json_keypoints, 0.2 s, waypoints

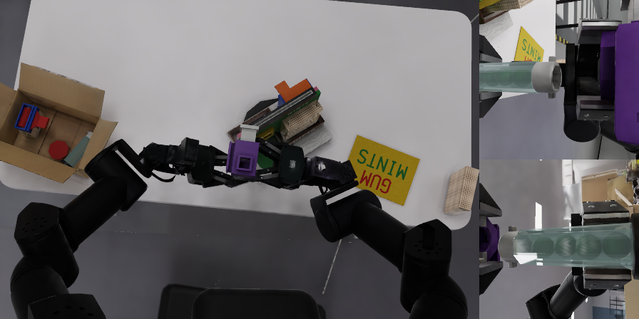R 400 47 269, 0 96 29, -100 0 1, 48. L 391 44 154, 1 -97 -26, -100 -2 1, 28. Camera 130 17 1420, 22 3 -97, 14 -99 0
{"right": {"points": [400.3, -67.9, 234.0, 434.1, 47.2, 268.2, 366.2, 46.9, 268.9]}, "left": {"points": [389.2, 160.1, 185.4, 366.8, 43.8, 154.5, 414.7, 44.7, 153.8]}}

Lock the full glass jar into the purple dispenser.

{"right": {"points": [400.1, -67.2, 233.8, 411.4, 47.8, 268.0, 388.2, 47.8, 268.1]}, "left": {"points": [398.5, 159.8, 190.6, 389.3, 43.8, 159.5, 409.3, 44.0, 159.3]}}
